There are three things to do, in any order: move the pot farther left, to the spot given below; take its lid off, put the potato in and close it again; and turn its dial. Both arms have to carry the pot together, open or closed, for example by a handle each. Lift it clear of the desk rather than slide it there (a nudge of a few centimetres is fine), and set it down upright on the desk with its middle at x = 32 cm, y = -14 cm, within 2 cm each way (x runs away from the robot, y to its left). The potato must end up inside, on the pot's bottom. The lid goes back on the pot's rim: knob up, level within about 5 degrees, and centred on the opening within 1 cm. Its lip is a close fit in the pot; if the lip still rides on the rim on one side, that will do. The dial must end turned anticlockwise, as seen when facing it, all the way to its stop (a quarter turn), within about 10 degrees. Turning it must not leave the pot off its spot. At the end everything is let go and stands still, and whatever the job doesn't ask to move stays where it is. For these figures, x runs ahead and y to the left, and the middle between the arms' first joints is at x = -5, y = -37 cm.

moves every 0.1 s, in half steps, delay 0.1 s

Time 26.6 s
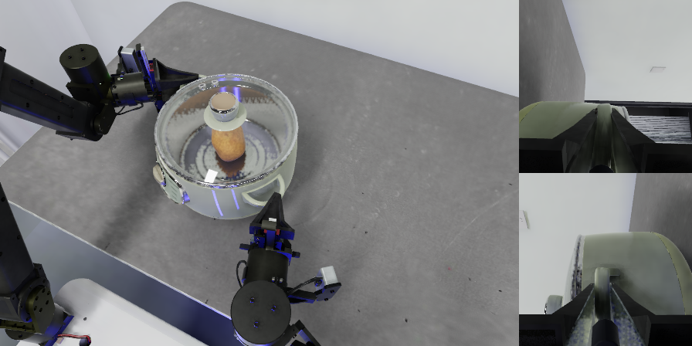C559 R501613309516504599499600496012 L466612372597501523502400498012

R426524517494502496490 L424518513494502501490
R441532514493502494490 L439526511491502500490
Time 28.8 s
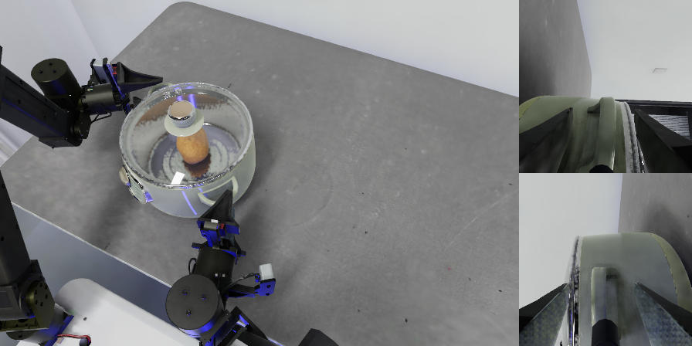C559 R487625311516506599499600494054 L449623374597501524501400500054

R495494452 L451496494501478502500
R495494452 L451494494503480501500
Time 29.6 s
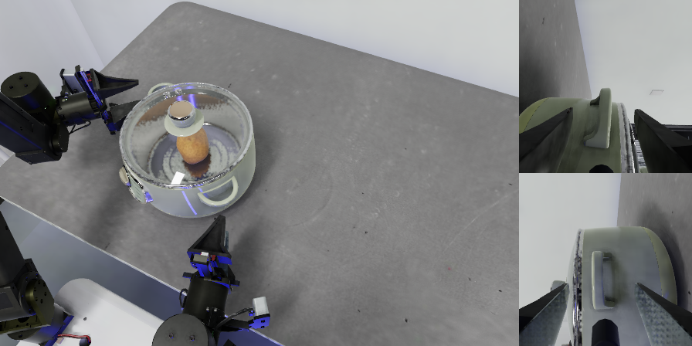C559 R485624301516505599499600495054 L440623373593501538502400499054

hold
hold
hold
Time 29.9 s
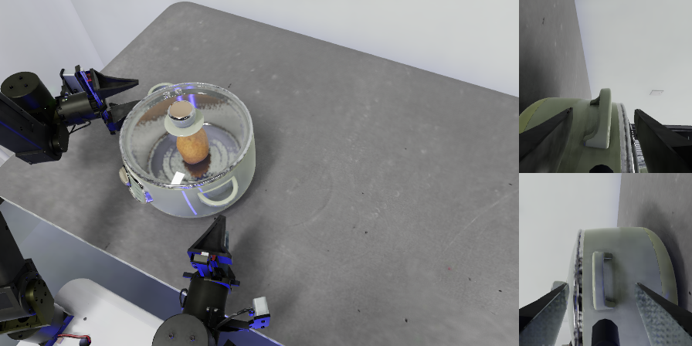C559 R485624301516505599499600495054 L439623373593501538501400500054

hold
hold
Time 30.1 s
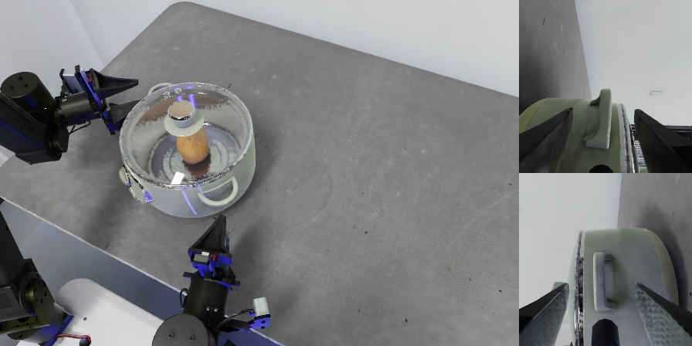C559 R485624301517505598499600495054 L439623373592501538501400500054

hold
hold
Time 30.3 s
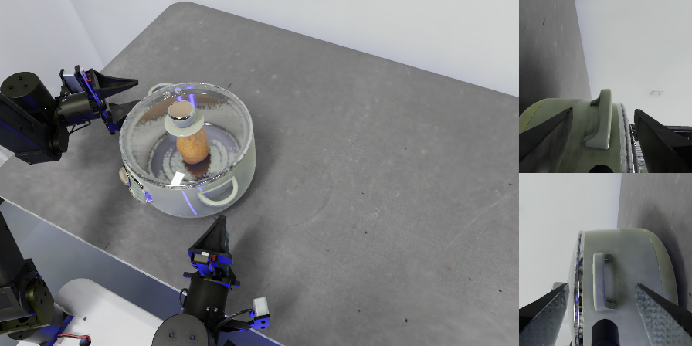C559 R485624301517505598499600495054 L439623373592501538501400500054

hold
hold
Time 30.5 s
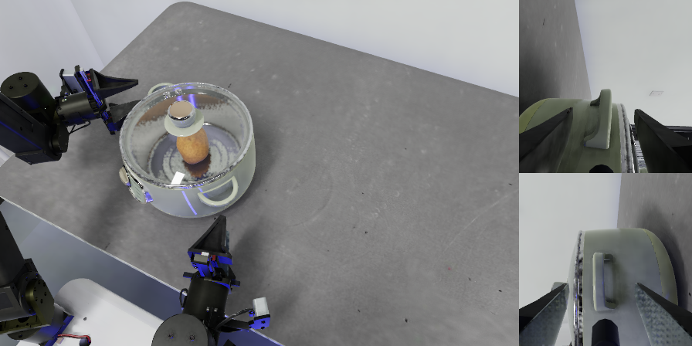C559 R485624301517505598499600495054 L439623373592501538501400500054

hold
hold
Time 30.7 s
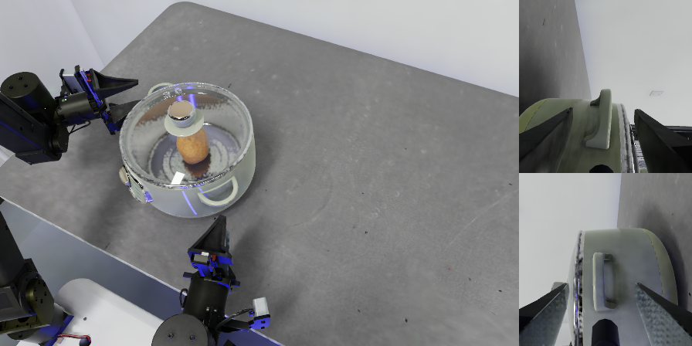C559 R485624301517505598499600495054 L439623373592501538501400500054

hold
hold
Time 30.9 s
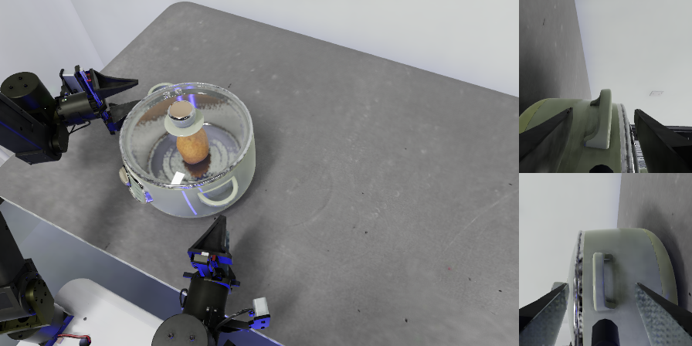C559 R485624301517505598499600495054 L439623373592501538501400500054

hold
hold
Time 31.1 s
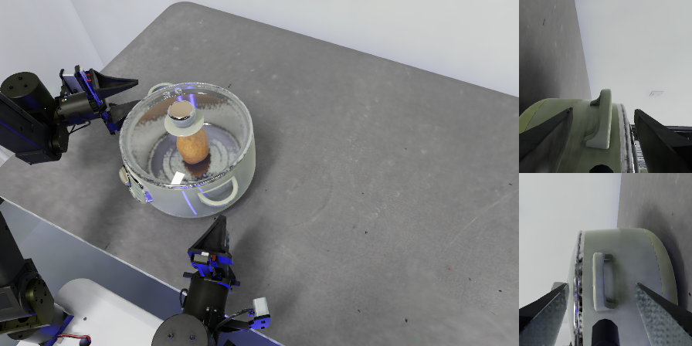C559 R485624301517505598499600495054 L439623373592501538501400500054

hold
